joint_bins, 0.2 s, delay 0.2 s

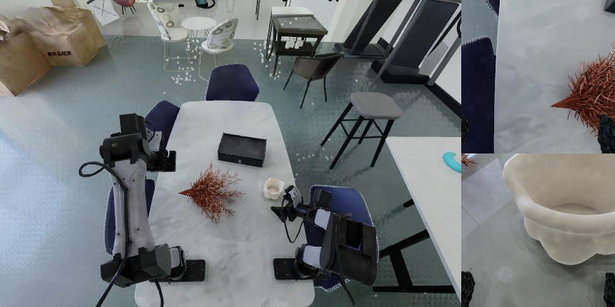R joints -22 75 18 -4 -53 -45, 253 -190 34, 57 62 -55, 66 -74 -16, 93. L joints 13 76 99 -84 6 10, 270 280 305, 48 1 -88, 3 -100 0, 94. Camera -127 53 843, 64 -3 -77, -2 -100 2

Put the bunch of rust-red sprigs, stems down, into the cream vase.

146 110 151 107 154 142 255 128 128 128 128 128 128 255
